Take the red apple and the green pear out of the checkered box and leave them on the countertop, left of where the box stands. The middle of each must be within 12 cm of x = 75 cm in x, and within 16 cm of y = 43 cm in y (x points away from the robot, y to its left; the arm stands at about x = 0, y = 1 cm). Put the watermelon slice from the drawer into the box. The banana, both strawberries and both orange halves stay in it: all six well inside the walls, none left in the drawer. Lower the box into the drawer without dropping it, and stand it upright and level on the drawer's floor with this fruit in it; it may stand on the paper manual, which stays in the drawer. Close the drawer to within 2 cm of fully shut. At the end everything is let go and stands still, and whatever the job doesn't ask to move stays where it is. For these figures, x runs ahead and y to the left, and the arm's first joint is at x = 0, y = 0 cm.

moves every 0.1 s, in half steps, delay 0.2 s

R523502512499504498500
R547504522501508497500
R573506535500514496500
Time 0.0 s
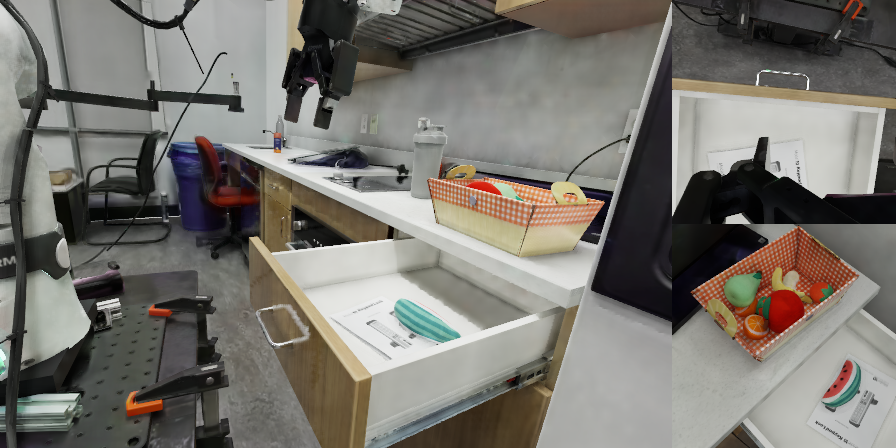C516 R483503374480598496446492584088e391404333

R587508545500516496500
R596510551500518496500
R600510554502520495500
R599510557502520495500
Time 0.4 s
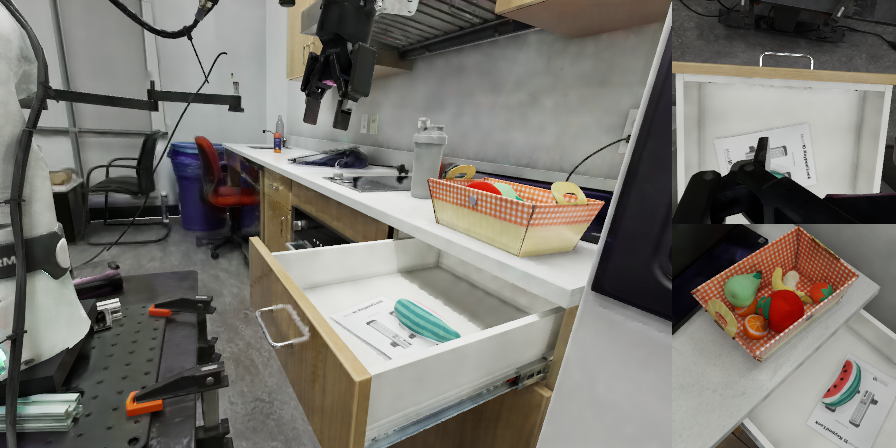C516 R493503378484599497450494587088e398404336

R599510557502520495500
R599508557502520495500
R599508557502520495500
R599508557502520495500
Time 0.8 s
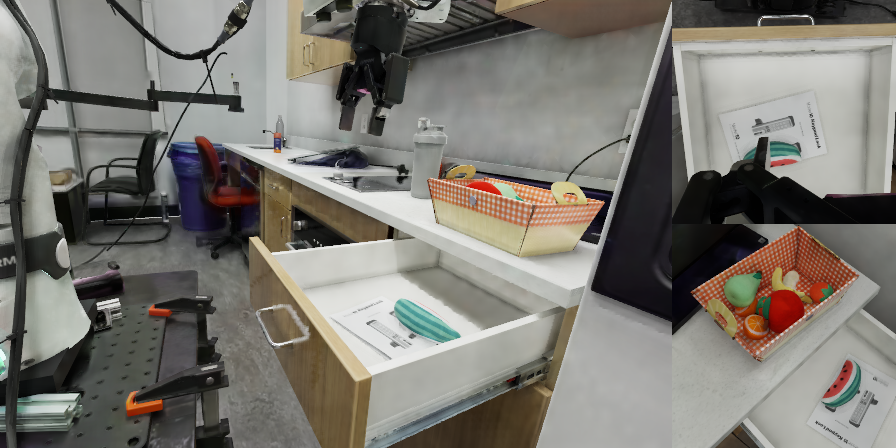C516 R507505385487599499458496591088e409404342

R599508557502520495500
R599510557502520496500
R600510558502520496500
R600510558502520496500
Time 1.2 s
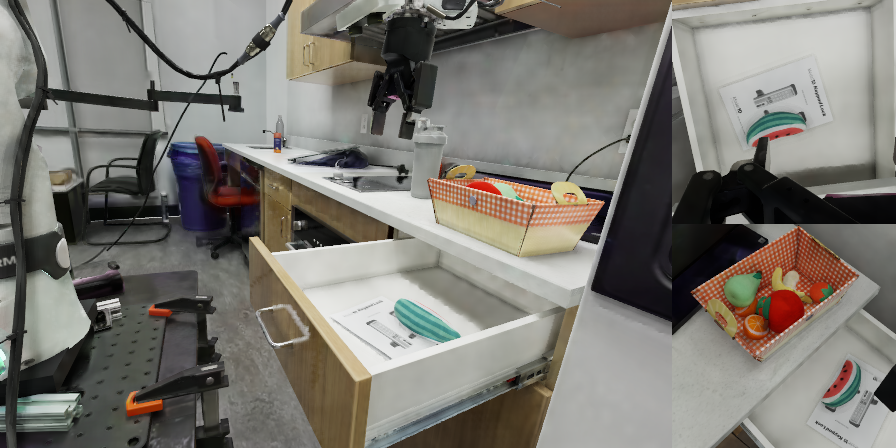C516 R520506391491600499466497594088e420406347

R600510558502520495500
R600510558502520495500
R600510558502520495500
R602510557502520495500
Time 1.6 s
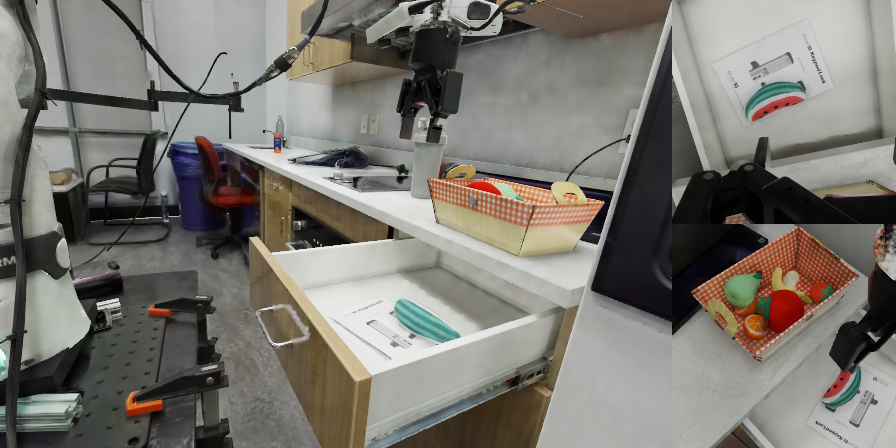C516 R532507397493600500474498596088e429409352

R602510557502518495500
R602510557502518495500
R601510556502518495500
R594510552500518496500
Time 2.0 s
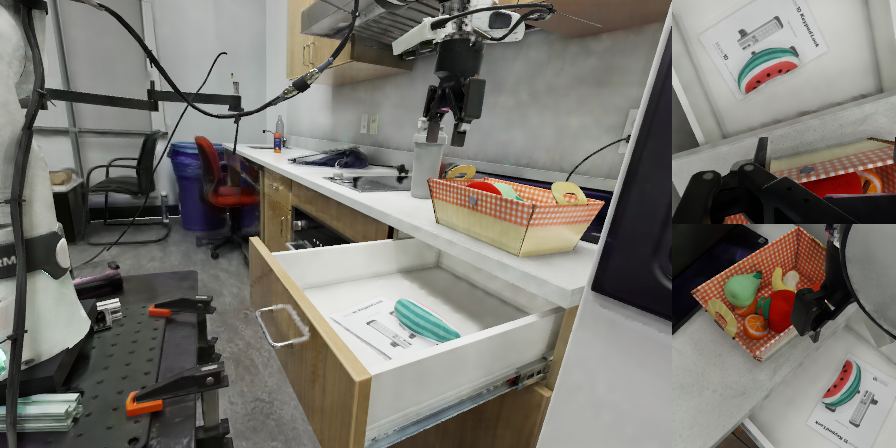C516 R546508404497600501482498598088e440415357

R571508540499514498500
R558508534500512500500
R550504527498512501500
R543502524498512501500
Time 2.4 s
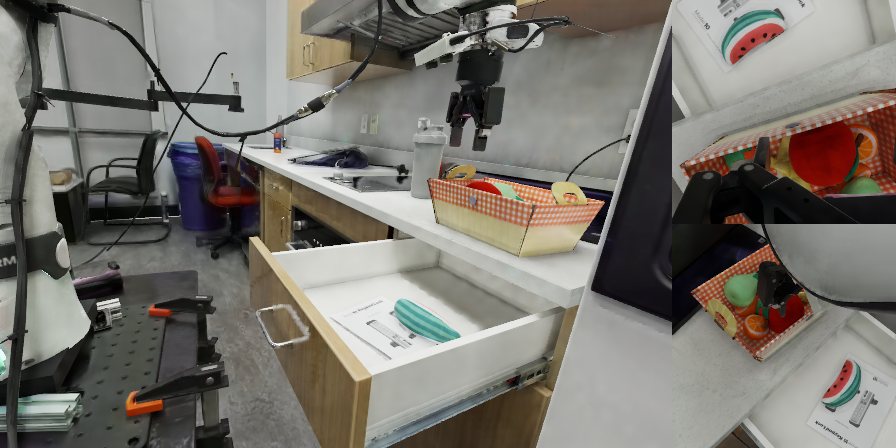C516 R559510411502600503490497599088e449422362

R537500520498510501500
R530502517498508501500
R524502514497506502500
R520502511497506502500
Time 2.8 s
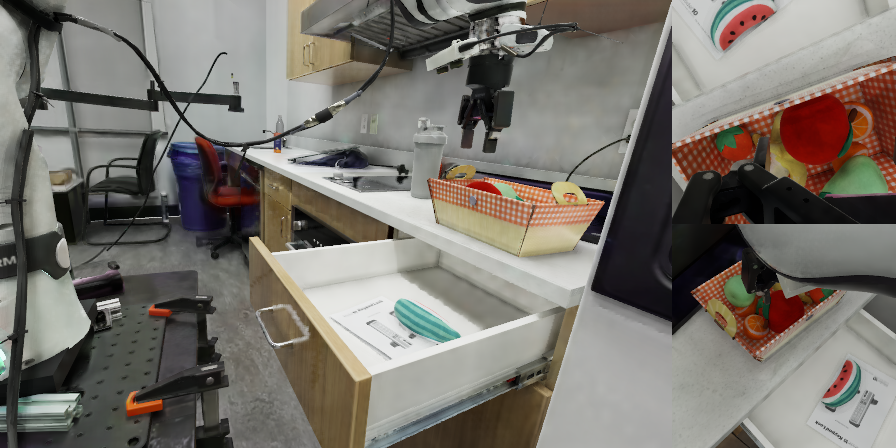C516 R565510414503600503494497600088e454427364

R519502510497506502500
R518502508497506502500
R517502506497506502500
R511502503497506502500
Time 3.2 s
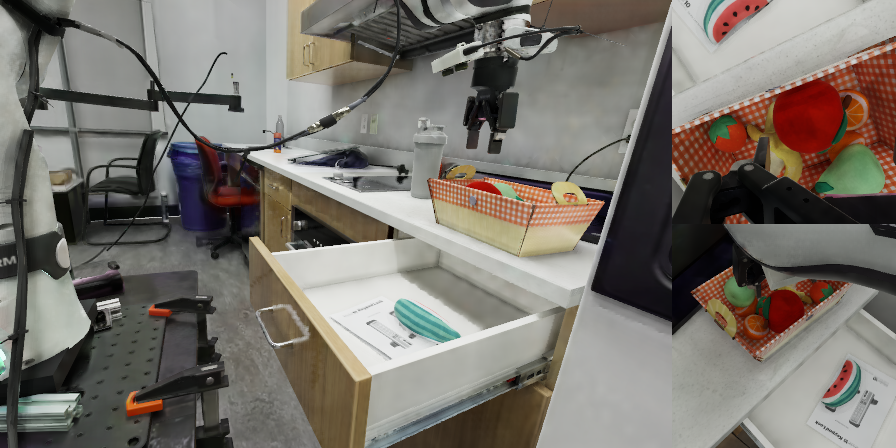C516 R568510416504600503495497600088e456430365

R505502502
hold
hold
R496498498
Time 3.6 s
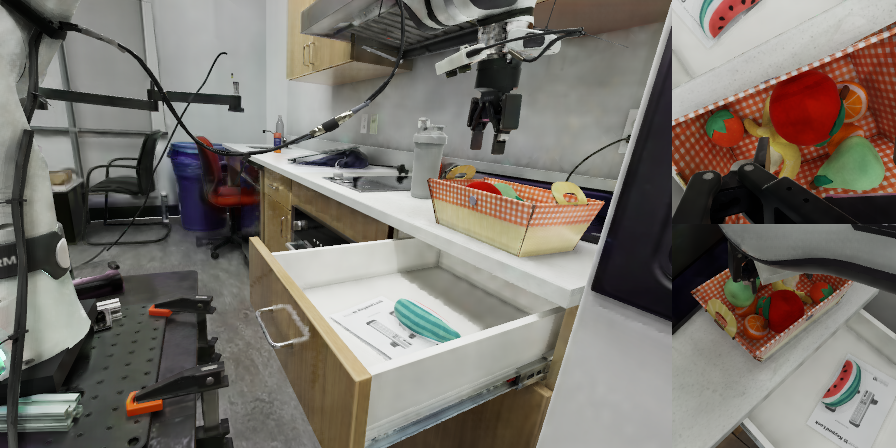C516 R570511417504600503497497600088e458432366

R496500498
hold
hold
hold
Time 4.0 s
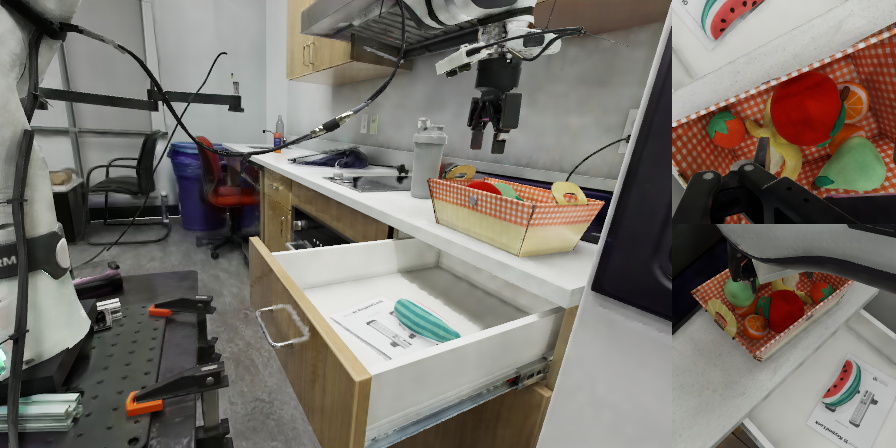C516 R570510417503600502498498600088e458433367

hold
hold
hold
hold
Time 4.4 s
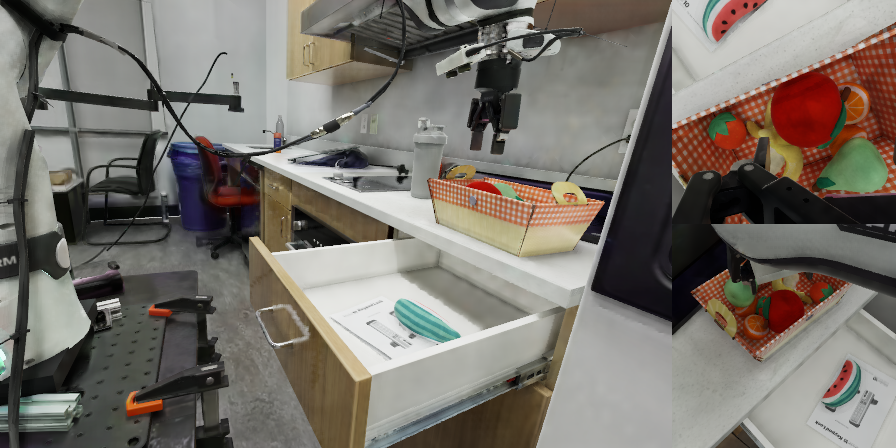C516 R570511417503600501498499600088e459433367

hold
R501520497
R502542495
R505570493
R508592491502498499500
R508584491
R508584493
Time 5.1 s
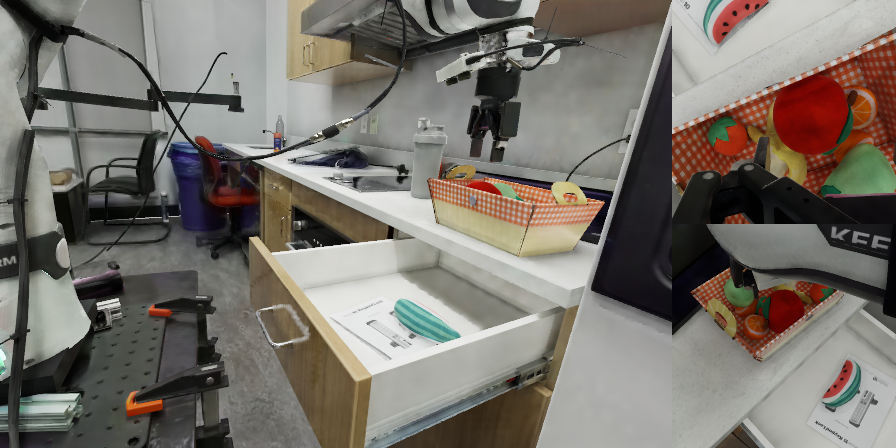C516 R570517416501600500499500600088e460435368

R504580495503496498500
R503574498505496497500
R503570498505496497500
R502556499505496497500
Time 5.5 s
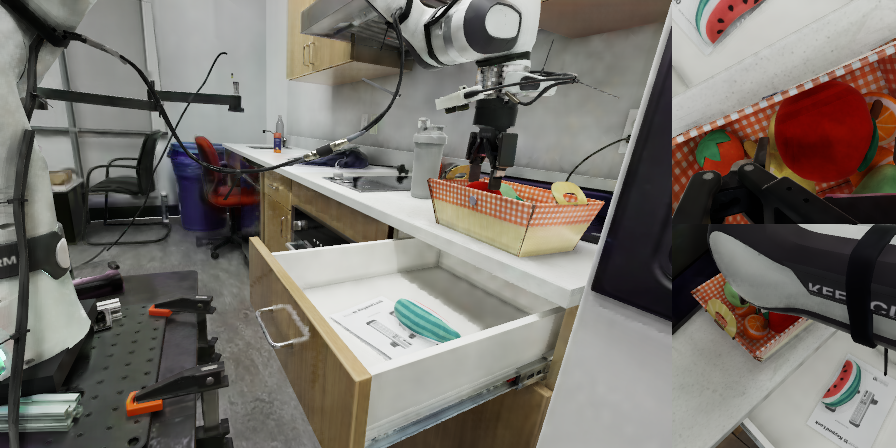C516 R571530416501600499499501600088e463439369

R502544499505496497500
R502528499505496497460
R499518498505496497460
R499510498505496497460
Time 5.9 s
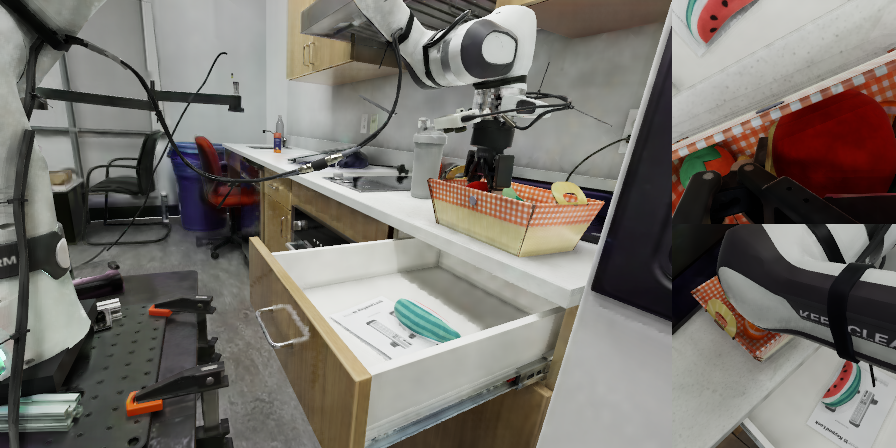C516 R572537415501600499499501600085e464441369

R499506498505496497460
R499506498505496497460
R499506498505496497460
R499492498505496497460
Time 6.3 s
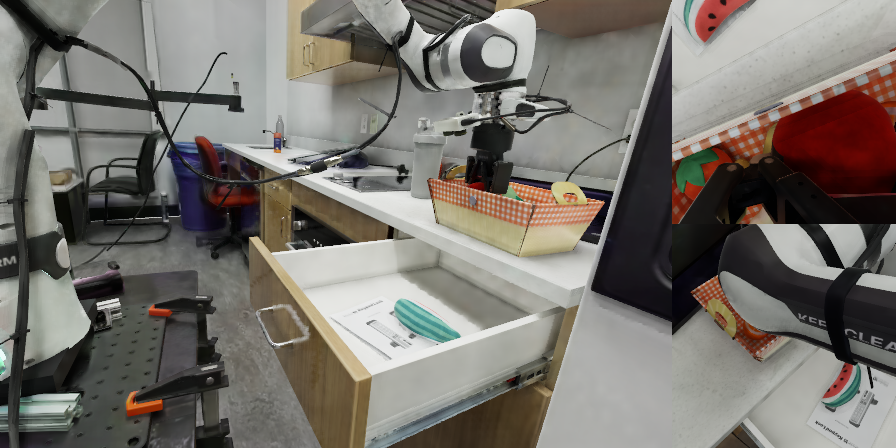C516 R572538416501600499499501600069e464441370

R496478498505496497490
R494440497
R492406498
R488376507506498499490
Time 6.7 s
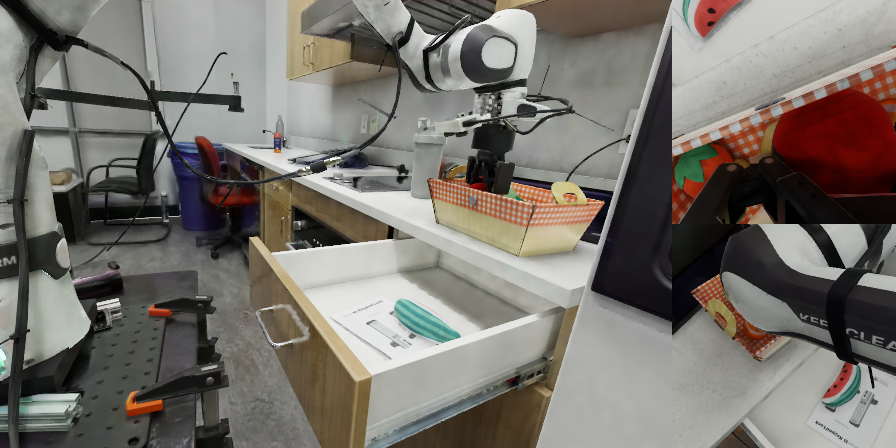C516 R573537415503600500498500600069e463440369

R484358512509498500490
R482354524512498498490
R480358537518498495490
R480402530514498497490
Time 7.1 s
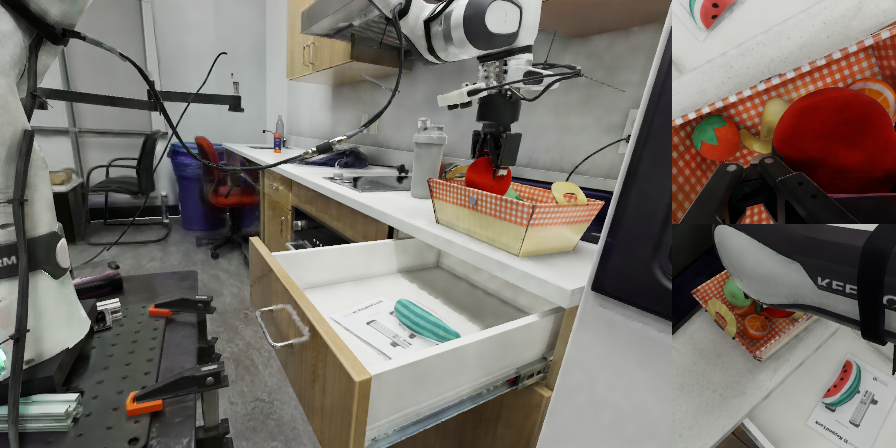C516 R574522416506600503498497600069e461436368

R480444518507498501490
R481480506
R482498501
R483500503
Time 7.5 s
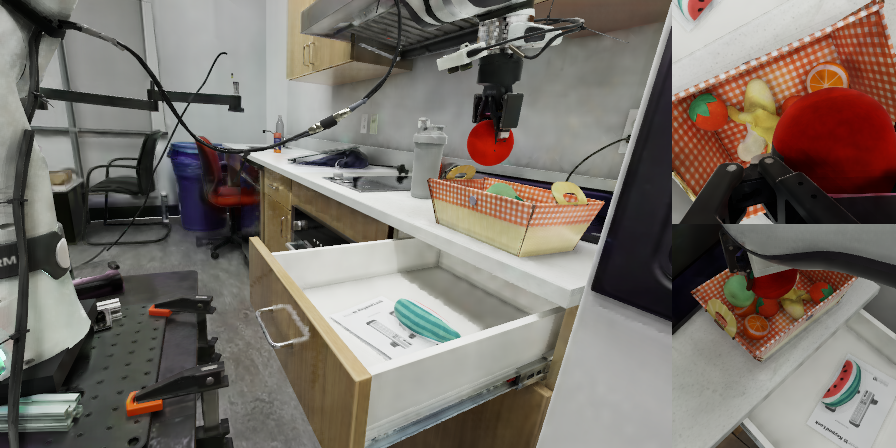C516 R573507420510599509497491600069e457431366

R483498503
R488496502
R491496500
R495494498
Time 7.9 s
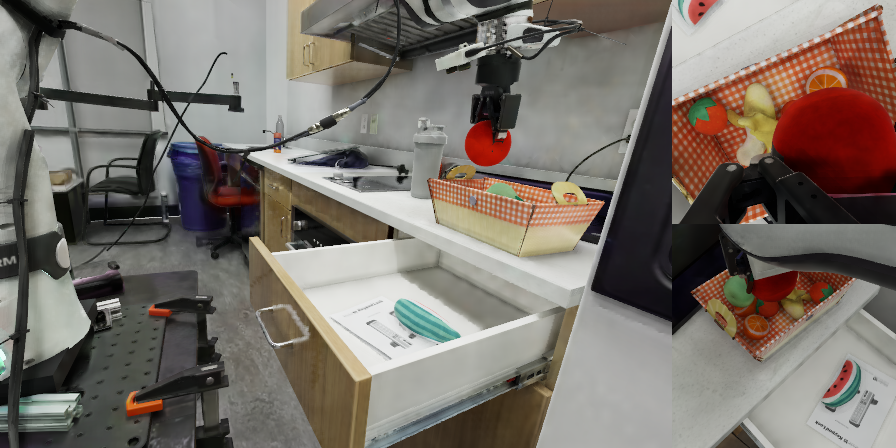C516 R572508421509599509497491600069e457431366

R496494498
R498494497
R498496497
hold
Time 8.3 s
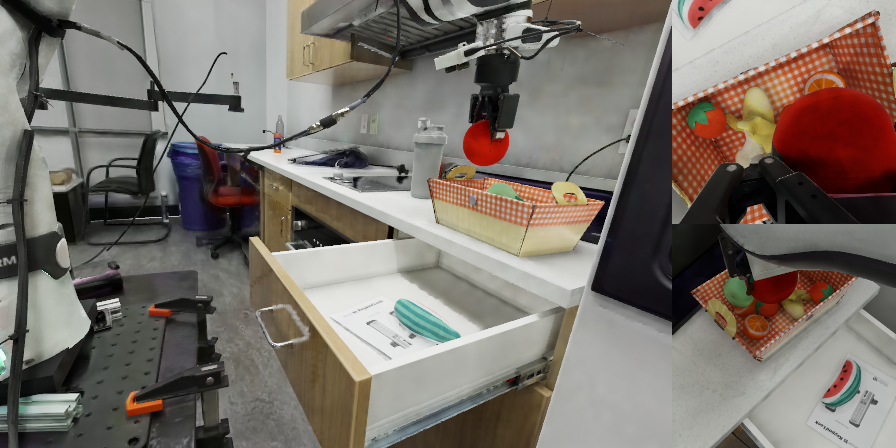C516 R571507421508599509497491600069e457431366

hold
hold
hold
hold
R488500523502500499490
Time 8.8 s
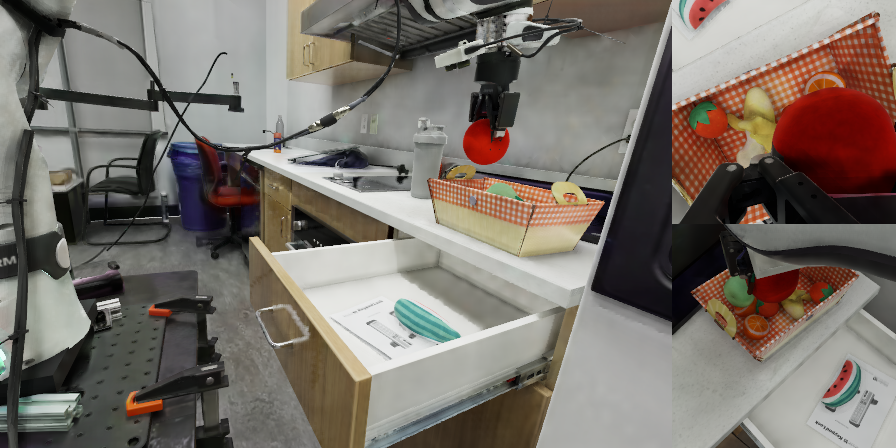C516 R571507421508599509497491600069e457430365

R478498547502500496490
R466498570504502495490
R463496585505502493490
R462498591505504493490
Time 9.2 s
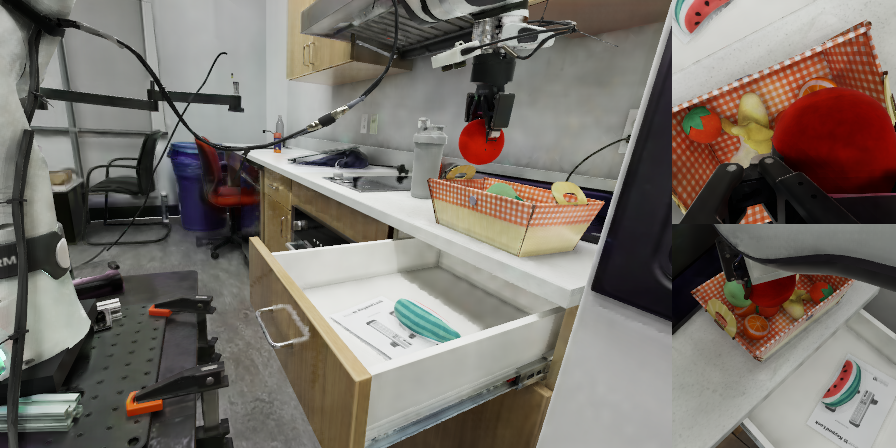C516 R568507425507599511495490599069e455429366

R462498591505506493490
R464500587505506493490
R465500584505506493490
R467500583504506491490
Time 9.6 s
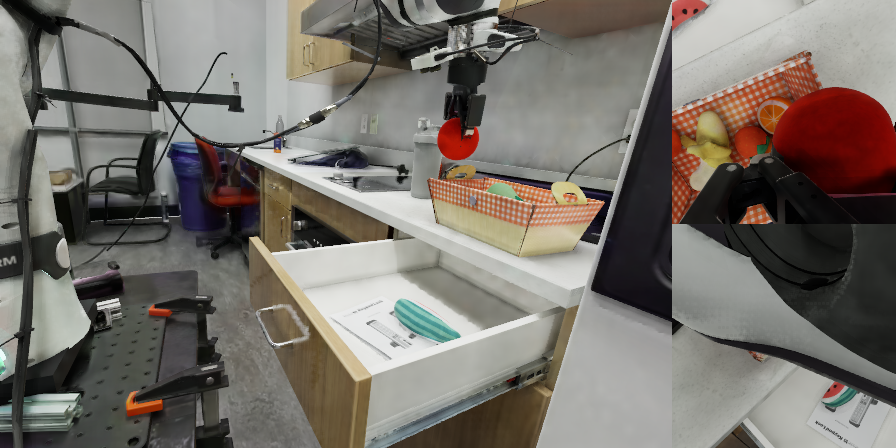C516 R561506439508599513494487599069e452428369

R468498585504506491490
R468498585504506491490
R468498585504506491490
R469498584504506491490
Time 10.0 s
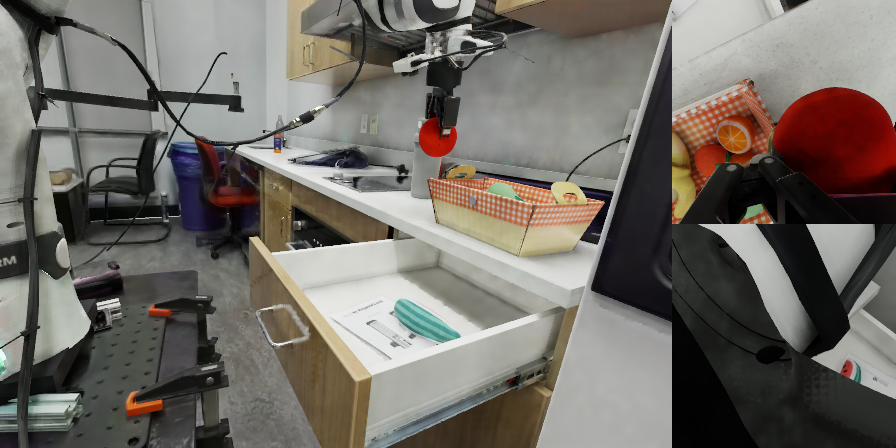C516 R553506452509598516494484599069e450428373

R471500583503506489490
R472500585503506489490
R473502586503506489490
R476502587503506489490
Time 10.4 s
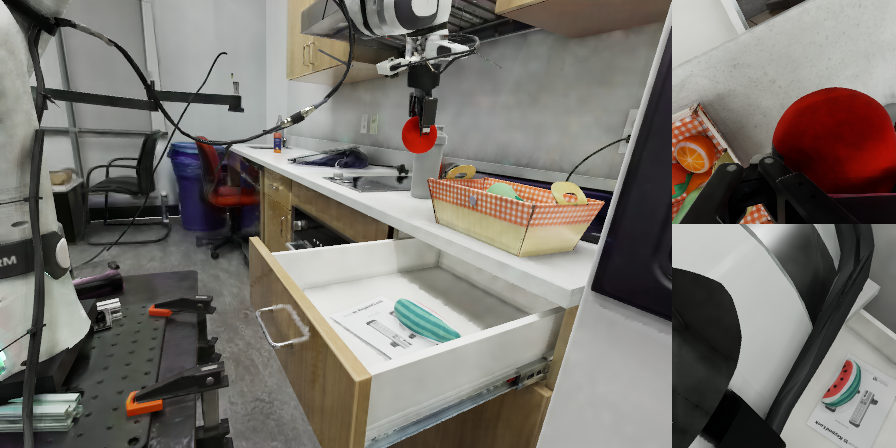C516 R546505465510598519494481598069e447428376

R479508588503506489490
R481512591503506489490
R484516594503506489490
R488528596505506488490
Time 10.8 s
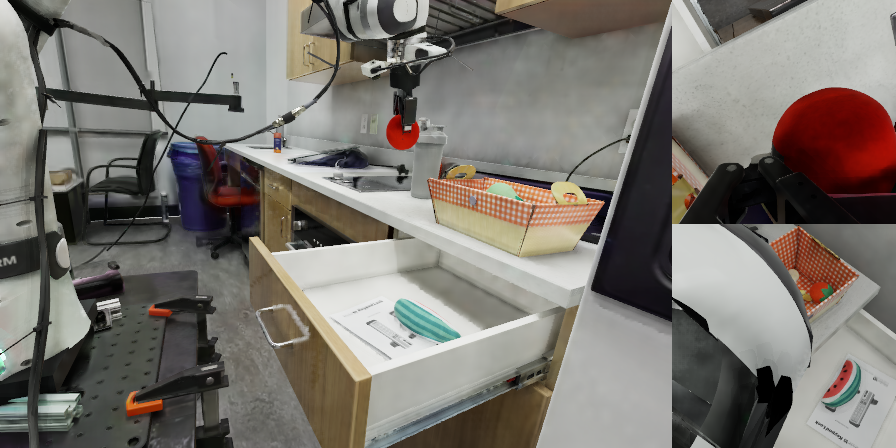C516 R538505477512597522494479598069e445428379

R493538598505506488490
R496544599505506488490
R501558591505504488490
R505570587505504488490
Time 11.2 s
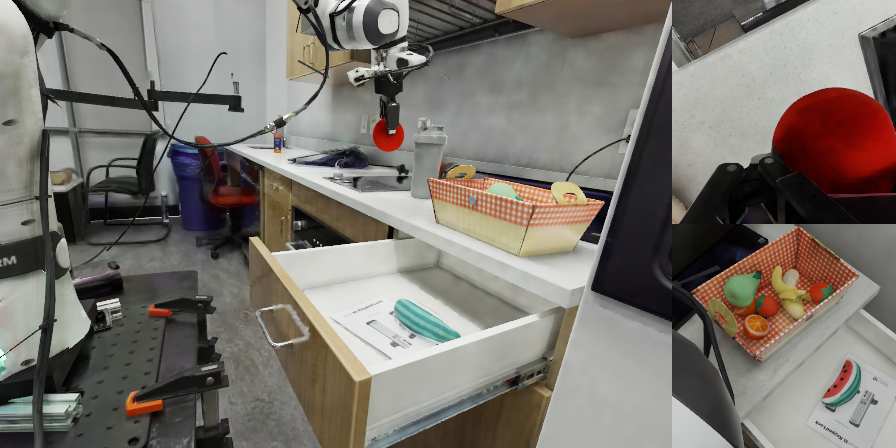C516 R532508487513596523494477597069e443430383

R509576580503504489490
R514586570503506489490
R519590563504506491490
R523590556504506491490
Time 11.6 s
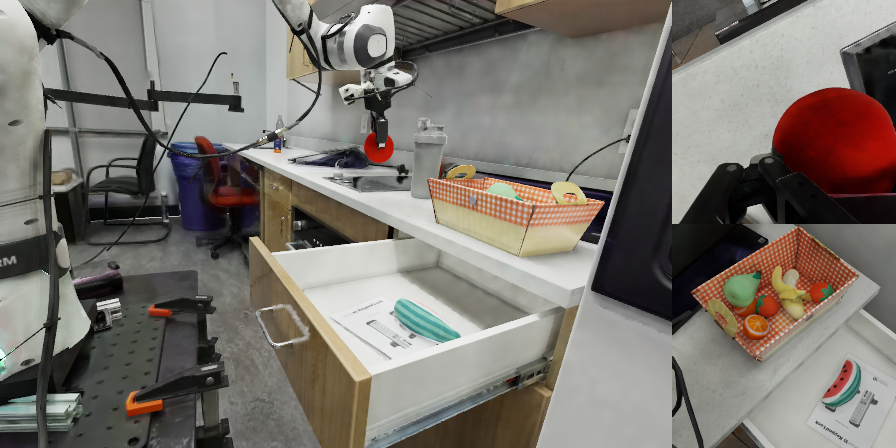C516 R528519497515596525494476597069e444436389

R525568543503504489490
R524558539503504489490
R523548537501504490490
R521544534501504490490
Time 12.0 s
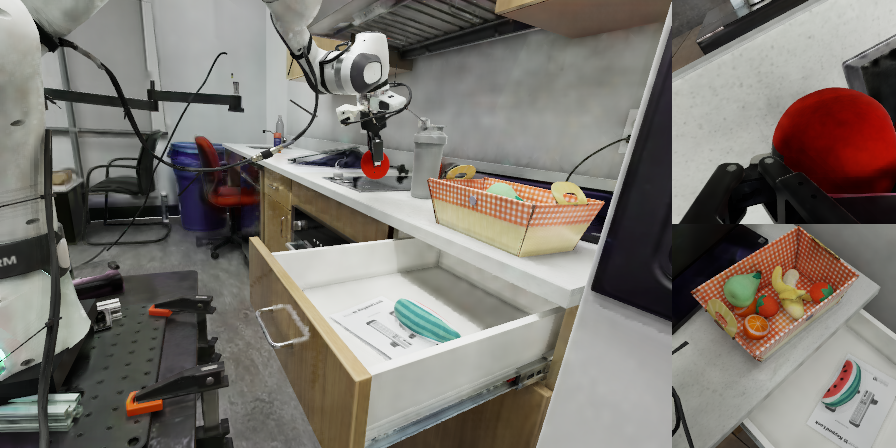C516 R528531501516595526494474596069e446441392

R523542533501504490490
R522538531501504490490
R523534528501504490490
R523530528501504490490
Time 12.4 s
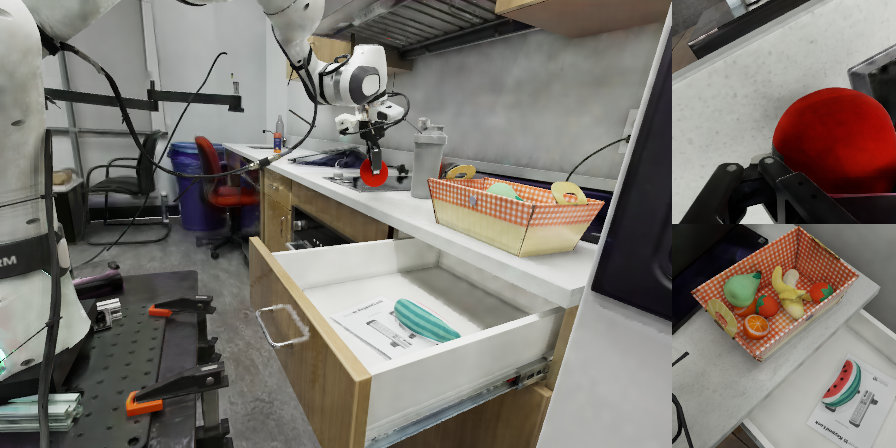C516 R527535503516595527494474596069e447444394

R522526527501504490490
R522526527501504490490
R522522527501504490490
R521520525501504490519
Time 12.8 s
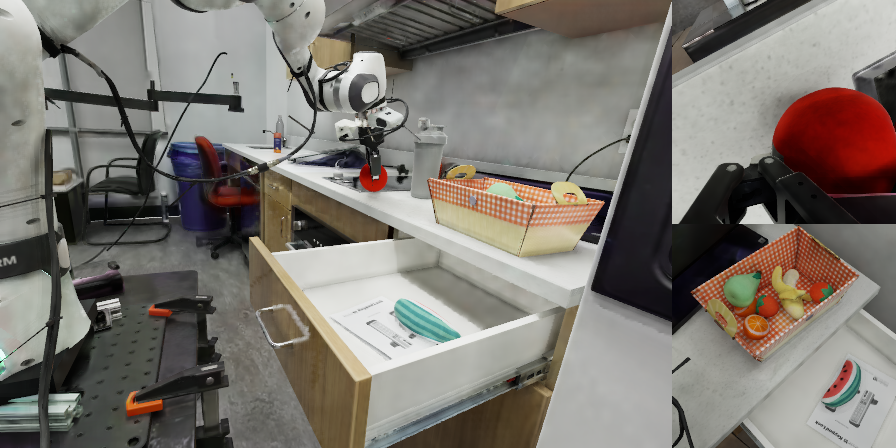C516 R527539504516595527494473596069e447446395

R523518524500504491519
R522514522500502491519
R522512522500502491513
R521510520500502491505
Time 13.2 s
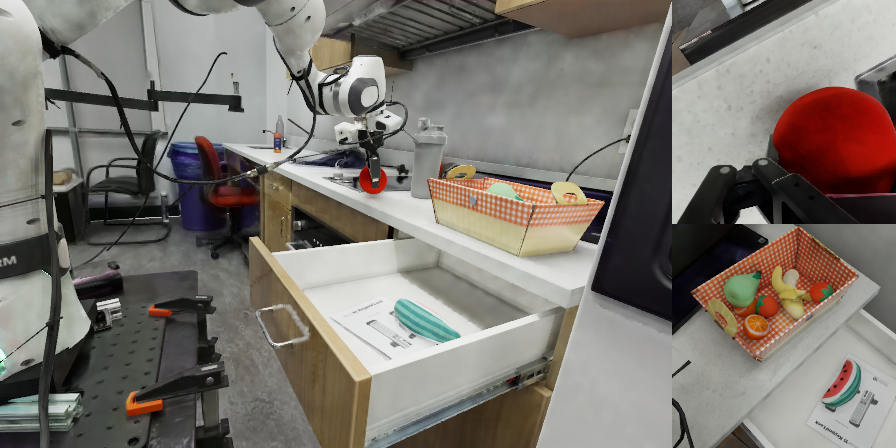C516 R528541504516595527495473596083e447447395

R521510520500502491500
R520510519500502491500
R517508518501504493500
R516504516502504495500
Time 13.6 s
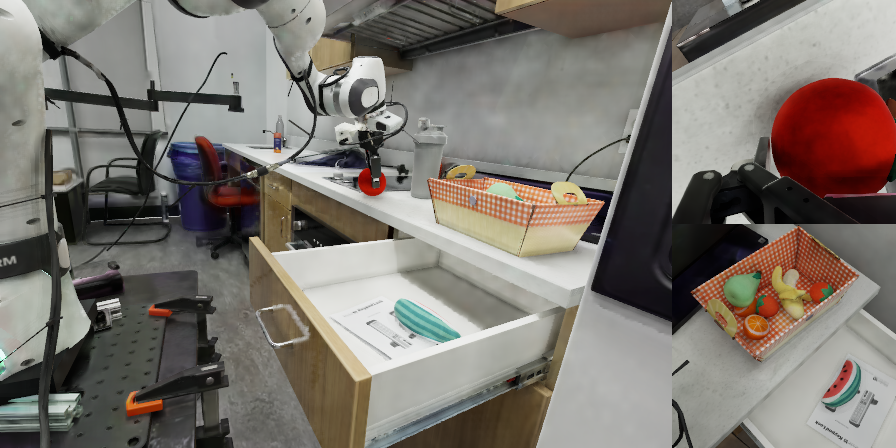C516 R528542505517595527494474596088e448448396

R511498512
R507494505
R504494500
R501496497
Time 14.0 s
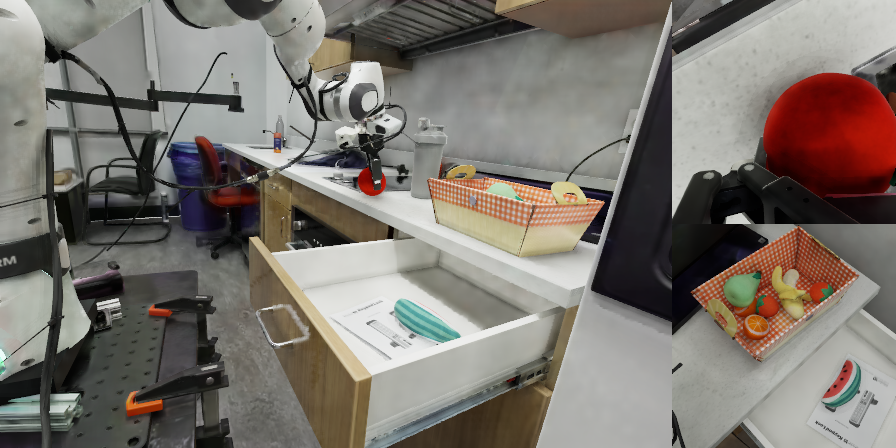C516 R530543507520594527495473596088e448450398

R498498497
R495500496
R495500496
R495500496
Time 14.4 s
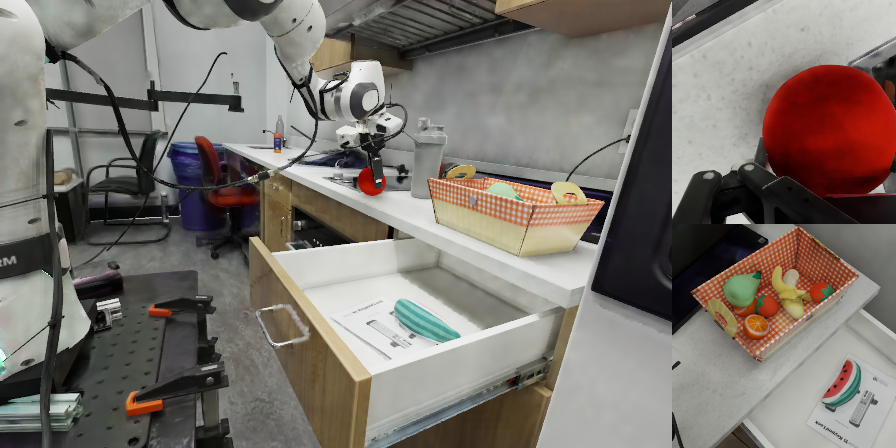C516 R531542507521594527495473596088e448451398

R495500496
R495500496
R495500496
R495500496
R495500496
R495500496
R495500496
R498498497
R498498497
R499496498
R499496498
R492470491
R486446483
R481408467
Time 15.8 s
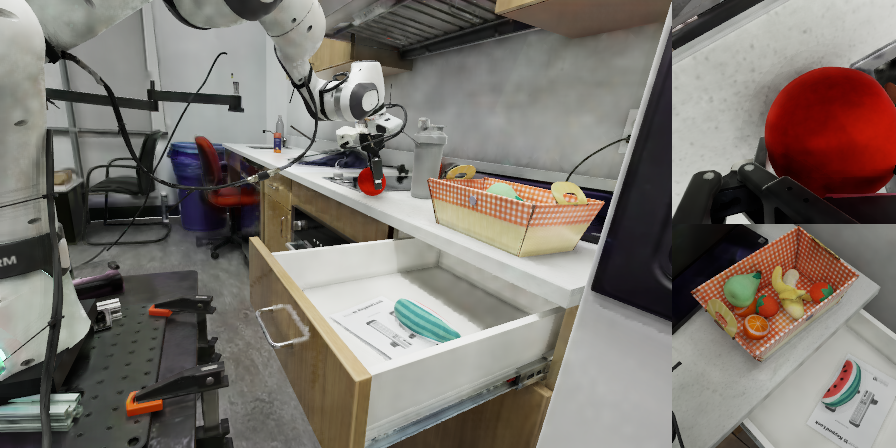C516 R530542507521594527495473596088e447449397

R476378454
R498378423495500503500
R520392397491502505500
R539424390491502505500
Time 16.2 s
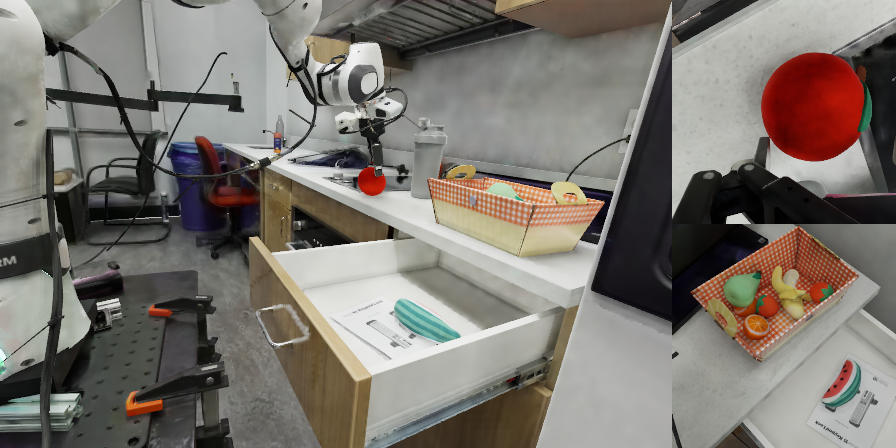C516 R530529504522593529495472596088e445442394

R549452396491502505500
R549470408491500505500
R533486440494498506500
R531488446494498506500
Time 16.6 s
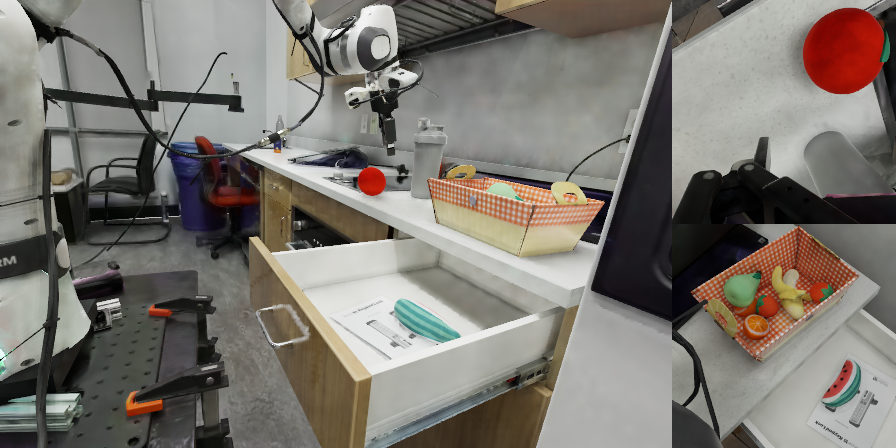C516 R537515488522594524499476597088e444432385

R535484444494498506500
R544480436494500506500
R536480450496498505500
R539482448496498505500
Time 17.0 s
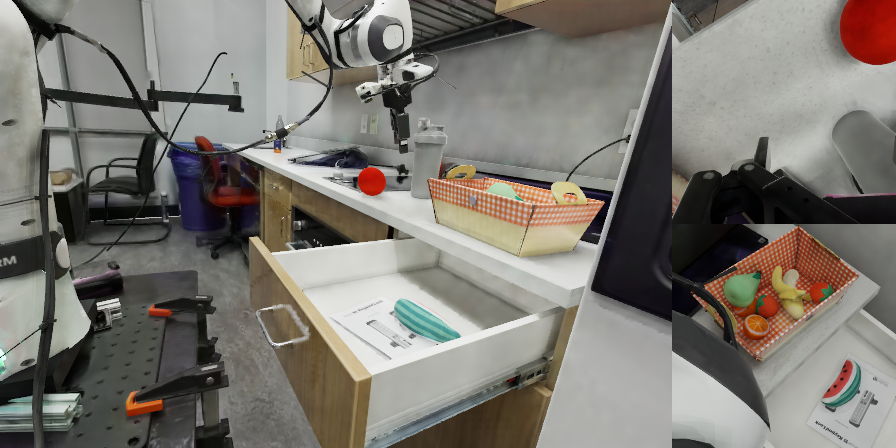C516 R543513478522595521501479598088e445430382

R542484444496498505500
R550486437496500505500
R541488451
R543490450
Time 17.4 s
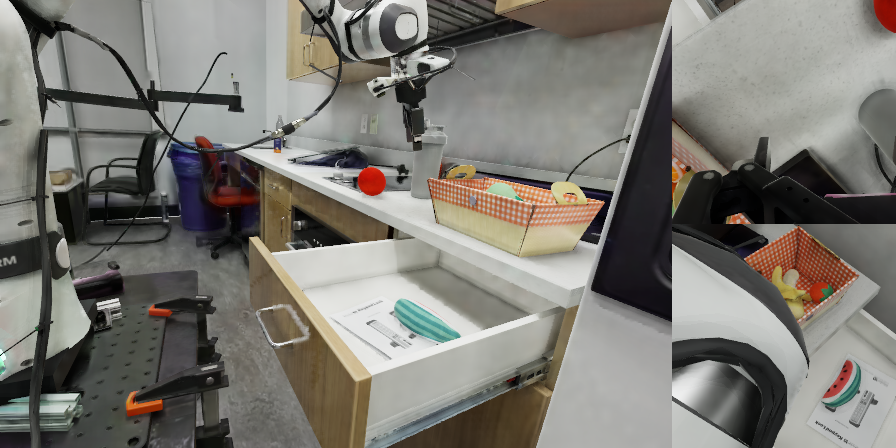C516 R550511469522596518503481598088e447429379

R547494448496498505500
R553496440496498505500
R544494456496498505500
R549496456
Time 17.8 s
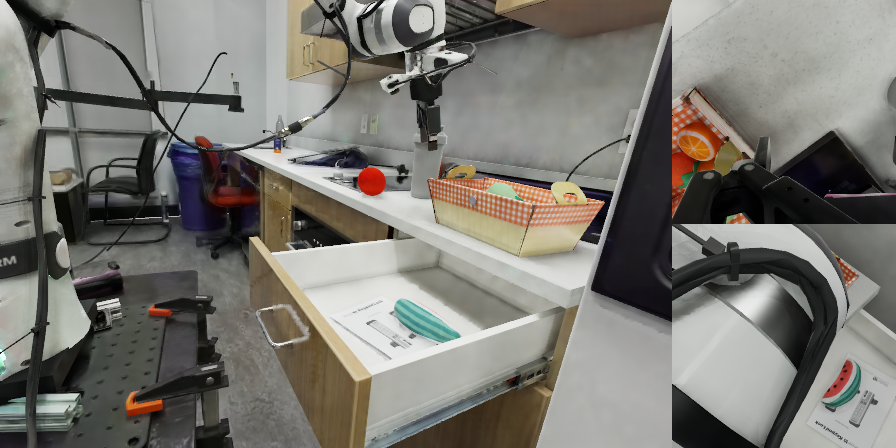C516 R556511459522596515504483599088e448429376

R552498454498498504500
R562502447496498505500
R552502461
R558504460498498504500
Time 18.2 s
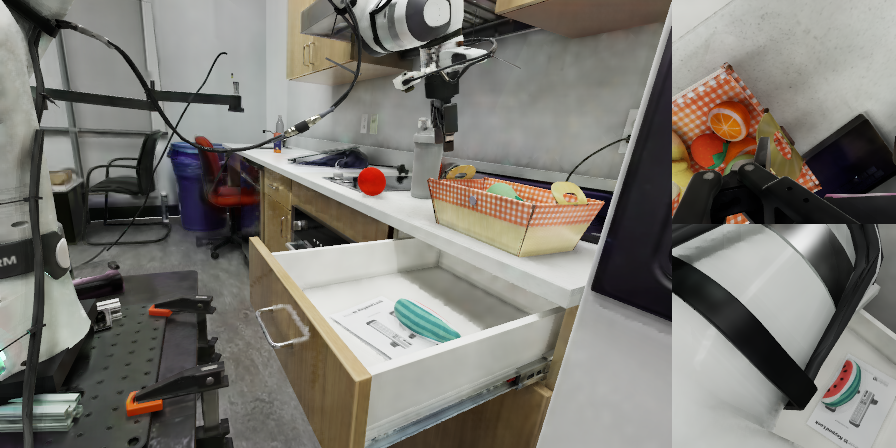C516 R562511450522597513506485599088e450429374

R561508458
R567510455498498504500
R558510465
R555508471
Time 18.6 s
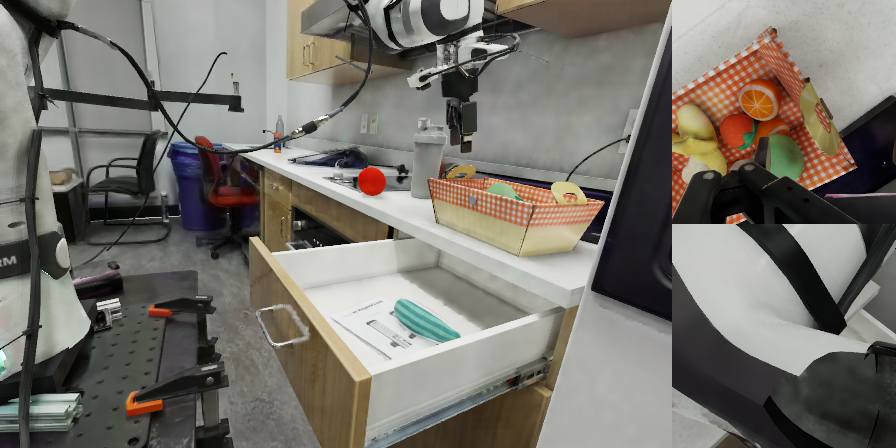C516 R569511439521597510508488599088e453430372

R550508479499498503500
R546506483
R541506488
R537506493500496504500
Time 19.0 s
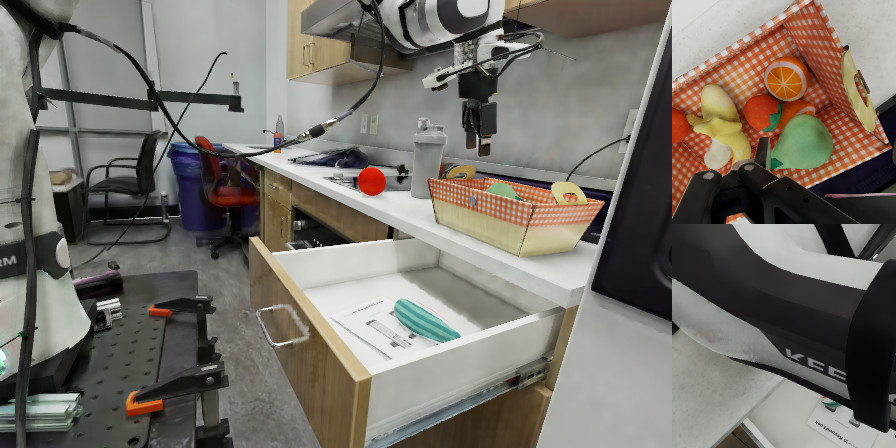C516 R575511432521597509509489599088e456432371

R535506496500496504500
R532504500
R532504500
R531506501
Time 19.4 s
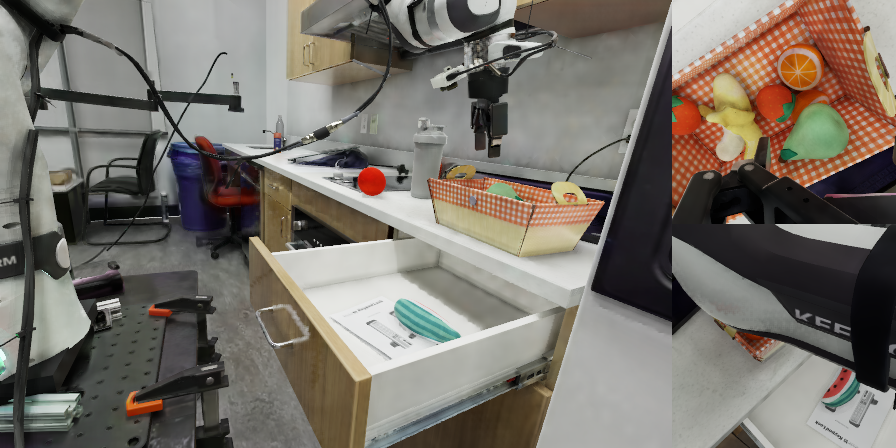C516 R578512429520598508510490599088e457433370

R530506499499494503500
R525506504
R523506508
R519504512
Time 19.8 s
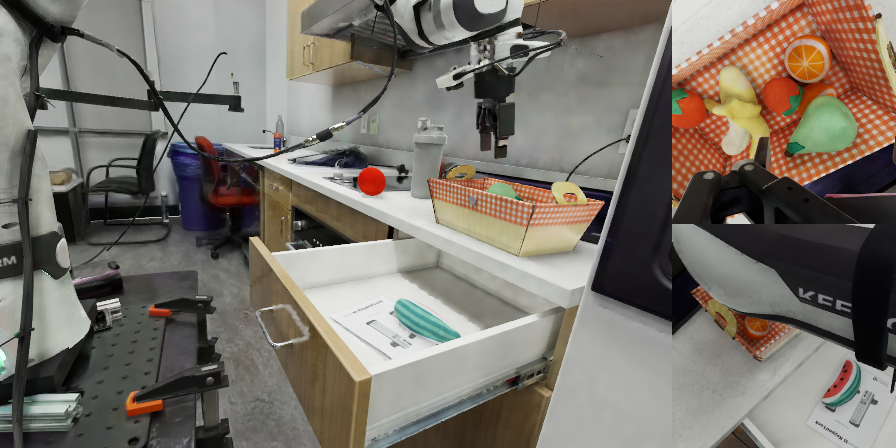C516 R579512426520598507510491599088e459435370

R517504513
R520500514
R521490513
R520478511
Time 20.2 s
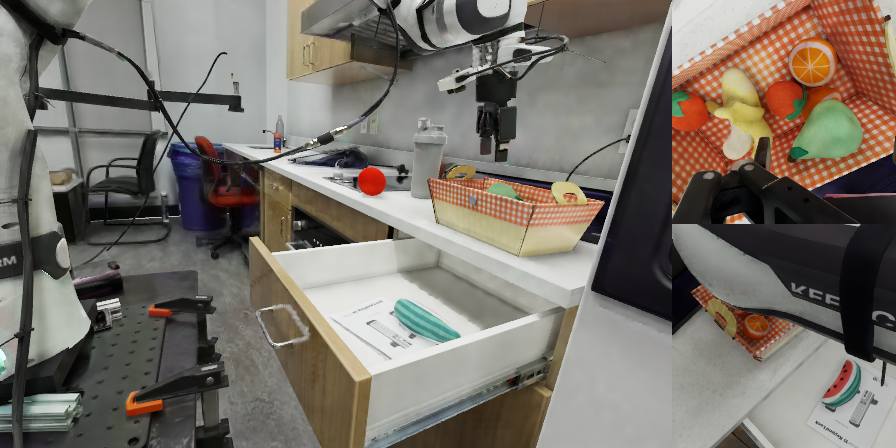C516 R579515427517598507509492599088e460437371

R514474508
R507478505
R501486502
R497496499
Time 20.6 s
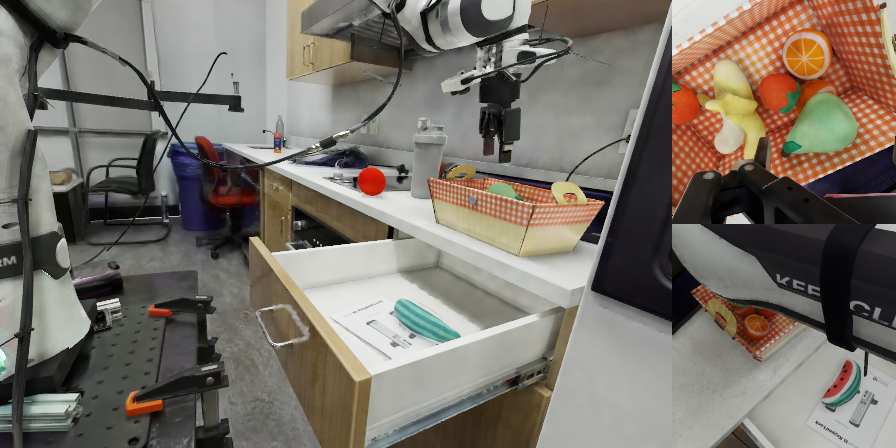C516 R582513428519598508508491599088e462439371

R496502498
R496504498
R496504498
R496504498
R496504498
R496502498
R496502498
R496500498
R497500499
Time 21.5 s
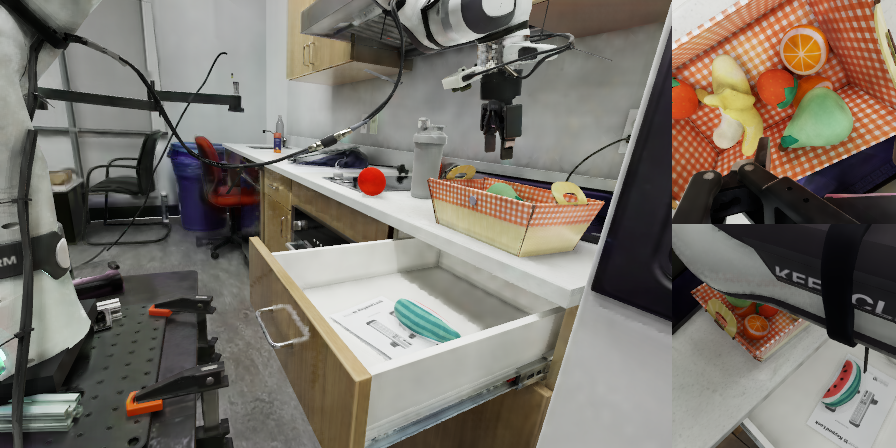C516 R582512428519598508508491599088e462439371

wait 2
R498496501
R498496501
R498496501
hold
R504520502
R510546506
R518572508
R528590514
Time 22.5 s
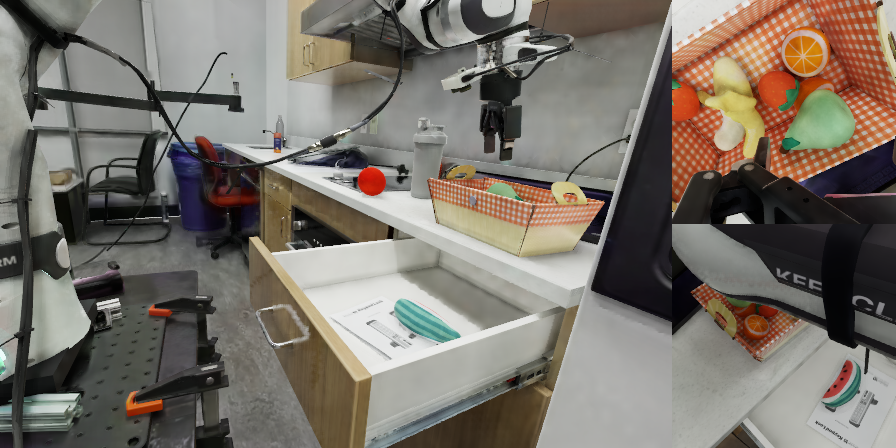C516 R582514428518598508508491599088e462440372

R534594515
R538590515
R538576515
R540562514
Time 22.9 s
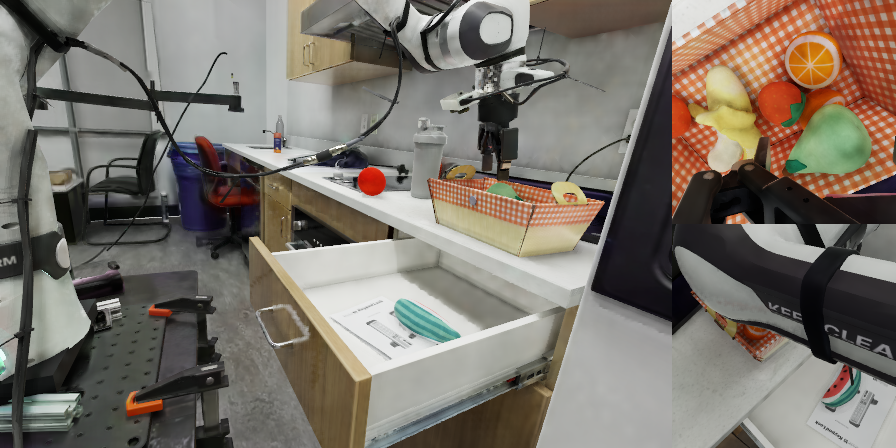C516 R583526428517598507508492599088e464444373

R540546514
R538538515
R536526514502500496460
R531520514502500496460
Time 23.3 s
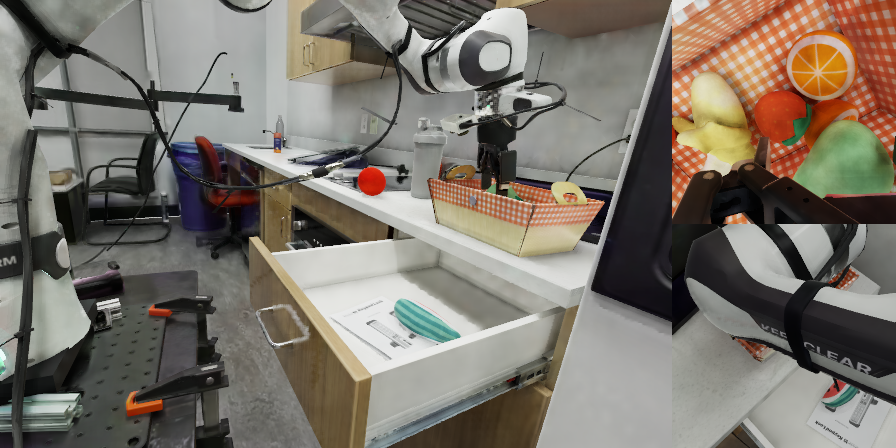C516 R585534428517598506508492599088e466448374

R527512512502500496460
R527510510502500496460
R524508510502500496460
R524508510502500496460
